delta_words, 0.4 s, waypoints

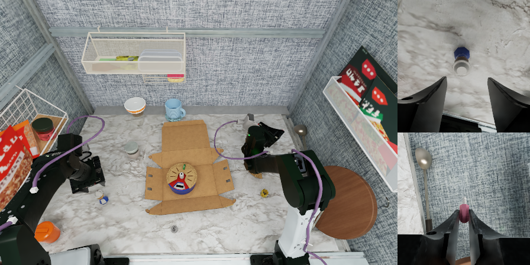R 355 628 545, 69 3 72, 20 -97 -16, 13. L -381 689 325, -12 93 33, 91 -3 42, 56. Camera 806, 1 76 65, 100 -1 0

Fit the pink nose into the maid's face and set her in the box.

R right 0 close 13 L left 3 down 2 near 12 tipnear 2 ccw 1 tipleft 1 open 1
